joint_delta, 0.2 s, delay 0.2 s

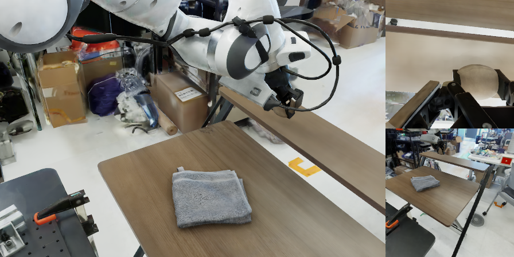R joints 2 57 7 -71 -14 154 8, 853 118 178, 44 5 -90, -13 99 -1, 46. Camera 288 -429 625, 41 72 -55, 87 -49 0

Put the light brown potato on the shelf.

R494588505630512461484459
